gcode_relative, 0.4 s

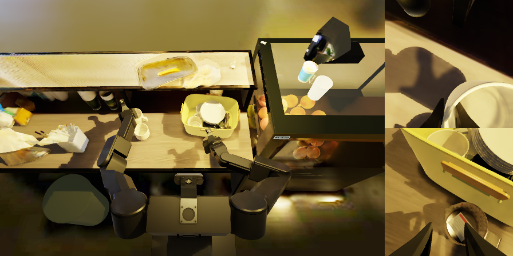R 460 -85 116, 66 31 -68, 42 -91 0, 35. L 642 403 89, 49 24 -84, 45 -89 1, 11. Camera -122 -27 1280, 50 2 -87, 1 -100 -2

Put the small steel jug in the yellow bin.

T1 G91 G1 X2.9 Y1.8 Z-5.5 A0.3 B-0.2 C0.0 S35.9
T2 G91 G1 X0.0 Y-3.5 Z6.0 A-0.1 B-0.5 C0.2 S0.0
